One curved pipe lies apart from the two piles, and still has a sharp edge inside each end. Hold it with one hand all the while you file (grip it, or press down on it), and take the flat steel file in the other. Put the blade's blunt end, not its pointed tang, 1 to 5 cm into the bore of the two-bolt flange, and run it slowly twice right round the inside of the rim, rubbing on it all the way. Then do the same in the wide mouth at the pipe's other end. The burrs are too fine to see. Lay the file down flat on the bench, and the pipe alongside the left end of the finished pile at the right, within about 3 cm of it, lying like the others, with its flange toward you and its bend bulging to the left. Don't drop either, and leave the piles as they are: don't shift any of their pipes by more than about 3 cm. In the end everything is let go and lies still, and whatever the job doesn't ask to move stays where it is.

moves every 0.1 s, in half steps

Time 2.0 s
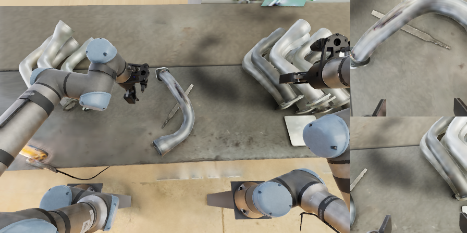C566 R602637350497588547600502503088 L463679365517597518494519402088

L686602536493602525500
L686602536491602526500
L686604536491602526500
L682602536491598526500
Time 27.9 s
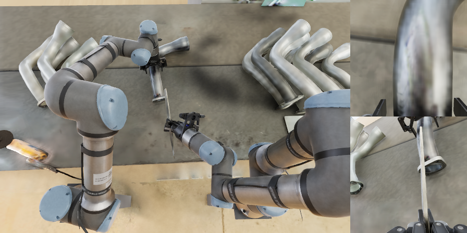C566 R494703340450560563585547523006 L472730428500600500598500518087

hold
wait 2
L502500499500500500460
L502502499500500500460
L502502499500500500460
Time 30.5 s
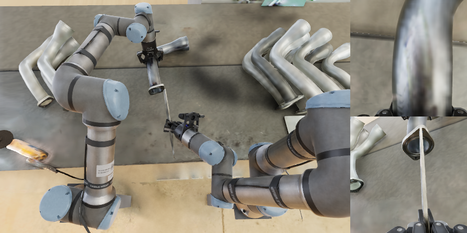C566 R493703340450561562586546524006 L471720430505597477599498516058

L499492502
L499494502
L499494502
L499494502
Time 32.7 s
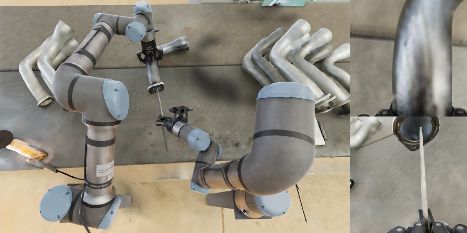C566 R484718351449564558585547524006 L470720431506597477599498516058

R503534532
R497534524
R488532516499500498494
R481524508501500496494
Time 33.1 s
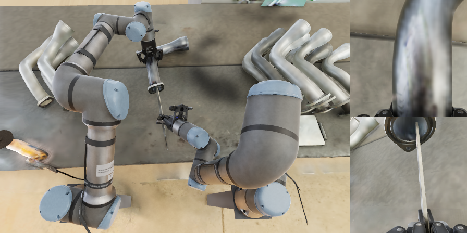C566 R484722355449564558585547524006 L470720430506597476599498516058

R476516503500500494494
R475508499502500493494
R474504495502500491494
R474498495502500493494
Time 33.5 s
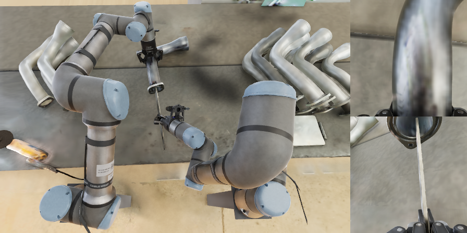C566 R481723355451565558586544524006 L470720430506597476599498516058

R475494493500500494494
R475488495500500494494
R477484494500500494494
R479480494502502493494
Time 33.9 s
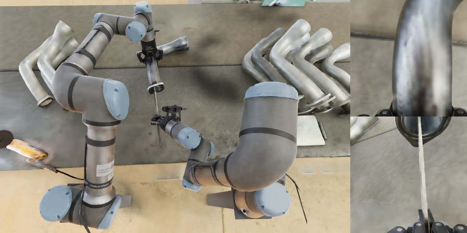C566 R478722354453566558588542524006 L470720430506597476599498516058

R484478494502502493495
R486474494502502493494
R488472495502500493494
R492470494500500494494
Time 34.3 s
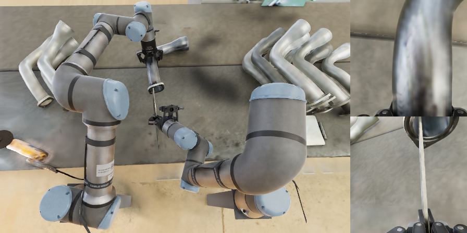C566 R476720353455567559589539523006 L470720430506597476599498516058

R494468495500500494494
R501466496500500494495
R505466496502502493494
R514468498502502493494
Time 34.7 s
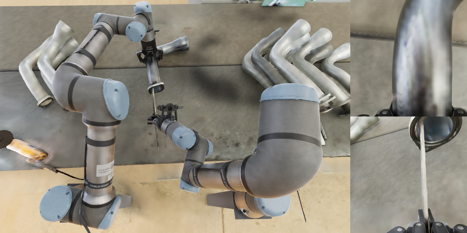C566 R476716353457568559590536523006 L470720430506597476599498516058

R519468501502502493494
R523472501502500493494
R528476502502500493494
R530480503502500493494
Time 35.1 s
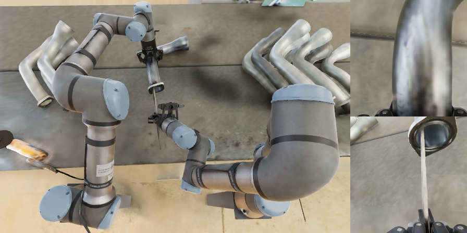C566 R478713353459569560591534523006 L470720430506597476599498516058

R531482505502500493494
R531486505502500493494
R531488507502500493494
R531492507502500493494
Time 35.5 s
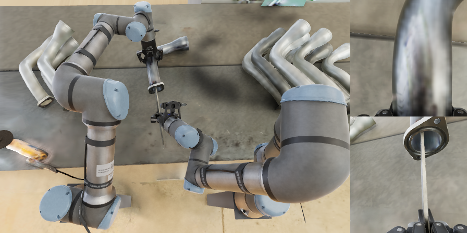C566 R482711353461569561592531523006 L470720430506597476599498516058

R533494507502500493494
R531498507502502493494
R531502507502502493494
R529506508502502491494
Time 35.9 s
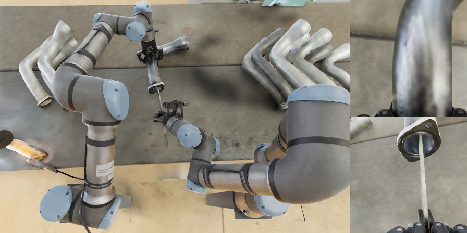C566 R486711354463570561593529523006 L470720430506597476599498516058

R527510507502500491494
R525514507502500491494
R523516508502500493494
R521520506502500493494
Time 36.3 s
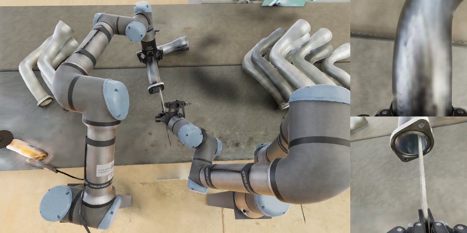C566 R488712355466571562594526523006 L470720430506597476599498516058

R519524507502500493494
R515528508500500494494
R513530509500500494494
R508532506500502492494
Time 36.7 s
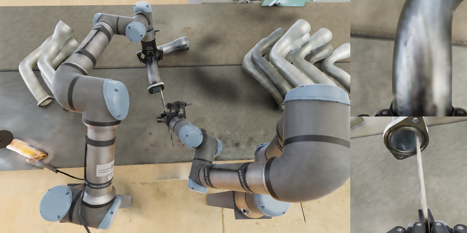C566 R490715355467571562595524523006 L470720430506597476599498516058

R502534506502502491494
R495532504502502491494
R488532502502502491494
R484530501502500493494
